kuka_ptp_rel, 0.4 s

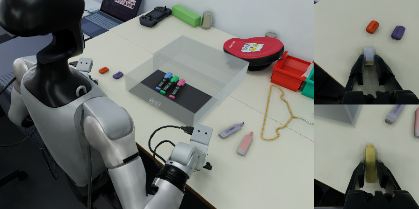R joints 14 -44 -7 -32 34 63 17, 230 -219 12, 57 23 -78, 36 -93 -2, 23. L joints 19 22 12 -33 -51 48 39, 230 289 11, 66 40 -64, 52 -85 0, 22. Camera -181 -432 667, 53 48 -70, 68 -74 0

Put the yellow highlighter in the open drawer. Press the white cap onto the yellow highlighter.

R: PTP_REL {A1 -0.35, A2 0.35, A3 0.44, A4 -0.30, A5 -0.38, A6 0.64, A7 -0.52}
R: GRIP(5.8)
L: PTP_REL {A1 0.35, A2 0.23, A3 -0.36, A4 0.31, A5 0.70, A6 -0.92, A7 -0.85}
L: GRIP(7.4)
